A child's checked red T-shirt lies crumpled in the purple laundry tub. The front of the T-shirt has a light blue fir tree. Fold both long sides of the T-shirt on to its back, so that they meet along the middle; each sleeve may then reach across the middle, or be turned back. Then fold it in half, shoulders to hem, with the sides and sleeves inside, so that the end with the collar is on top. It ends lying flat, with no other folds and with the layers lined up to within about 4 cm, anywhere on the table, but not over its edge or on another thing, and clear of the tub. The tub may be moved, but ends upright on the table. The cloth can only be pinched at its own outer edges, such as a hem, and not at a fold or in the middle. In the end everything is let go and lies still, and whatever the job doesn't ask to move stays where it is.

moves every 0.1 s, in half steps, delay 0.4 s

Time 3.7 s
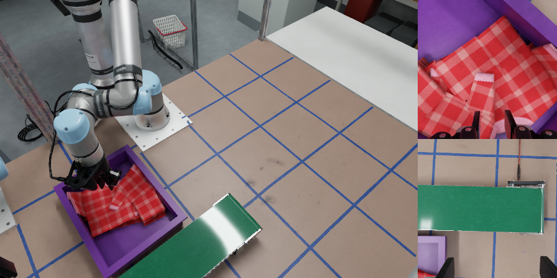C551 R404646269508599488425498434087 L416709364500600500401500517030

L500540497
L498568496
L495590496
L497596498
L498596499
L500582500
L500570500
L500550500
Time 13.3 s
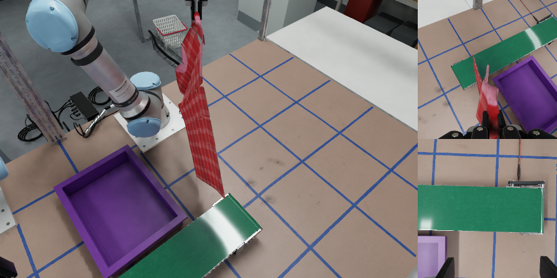C551 R404646269508599488425498434087 L492584400500588453402491485012

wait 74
L511508508
L524516518499504502490
L558538542500506507490
L590558564499510512490
L619582571498512519490
L638598573500512523490
L651614562501512528490
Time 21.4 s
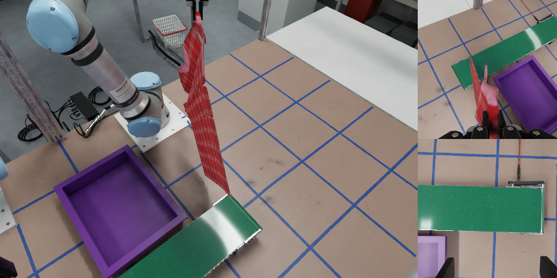C551 R404646269508599488425498434087 L493585401499588453401491485012

L658622553501510531490
L663630544502508534490
L663634537502508534490
L663638534503506532490
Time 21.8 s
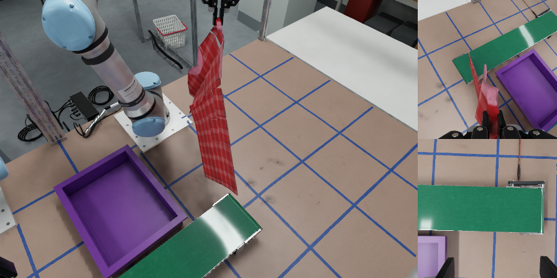C551 R404646269508599488425498434087 L506594408492588453402485489012

L661642533504504531490
L661642533503502530490
L660642531504502528490
L660644531504500528490
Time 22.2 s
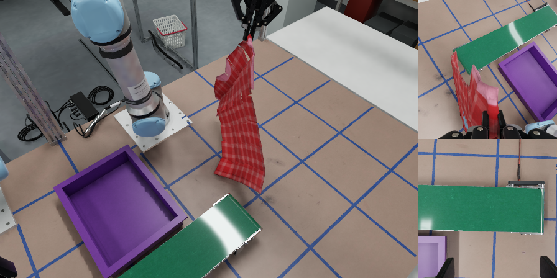C551 R404646269508599488425498434087 L528611415476586454405470493012

L660644531503500525490
L658646530505500524490
L657648529504500521490
L654652529505500516490
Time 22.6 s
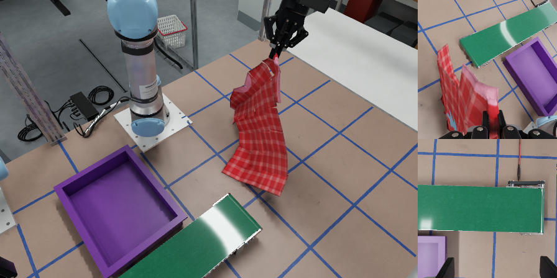C551 R404646269508599488425498434087 L545625418467583456408460494012

L654654529504498511490
L651658530505498506490
L648660530505498504490
L645664528
